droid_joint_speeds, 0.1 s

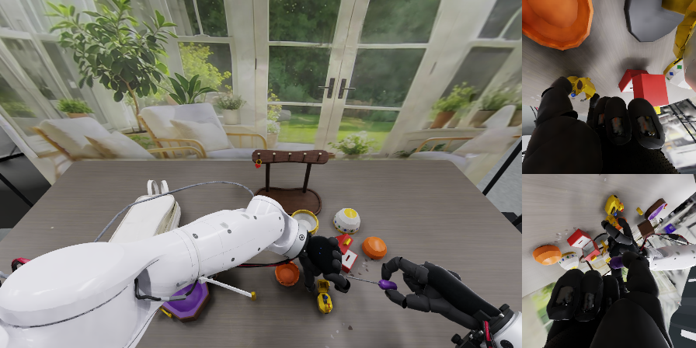R joints -125 -27 83 -100 -14 -29 -21, 349 -252 154, 8 92 -38, -100 8 -3, 14, tips -12 -138 204, -2 -152 194, -10 -118 108, 4 -115 107, 15 -113 96. L joints 34 -95 1 -33 82 -44 33, 392 -158 38, -29 -2 -96, 6 -100 0, 45, tips -27 130 200, -11 175 192, -8 128 111, 4 125 96, 20 119 86. Camera 167 -8 616, 73 1 -68, 2 -100 0

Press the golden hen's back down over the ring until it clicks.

[-0.03, 0.02, 0.05, -0.05, 0.13, 0.05, 0.01, 1.00, 0.000, 0.000, 0.000, 0.000, 0.000, 0.000, 0.000, 0.000, 0.000, 0.000, 0.000, 0.000, 0.000, 0.000, 0.000, 0.00, 0.00, 0.00, 0.00, 0.00, 0.00, 0.00, 0.50, 0.000, 0.000, 0.000, 0.000, 0.000, 0.000, 0.000, 0.000, 0.000, 0.000, 0.000, 0.000, 0.000, 0.000, 0.000]
